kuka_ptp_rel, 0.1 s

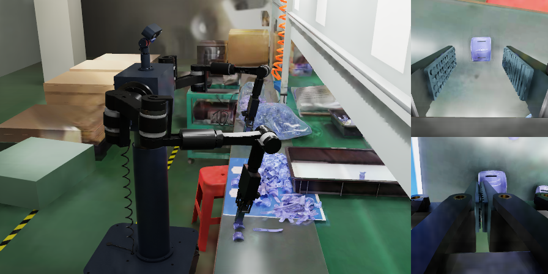R joints -5 43 -69 94 96 4, 480 -386 33, -20 3 -98, 30 -95 -9, 1. L joints -1 31 -71 85 -101 -22, 466 474 62, -20 -3 -98, -16 99 0, 52. Torso joints 81. Base. Camera 542 -1768 856, -13 93 -34, 99 13 0

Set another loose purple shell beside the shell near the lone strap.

R: PTP_REL {A1 -0.06, A2 0.05, A3 0.03, A4 -0.03, A5 -0.03, A6 -0.27}
R: GRIP(16.5)
L: GRIP(53.1)
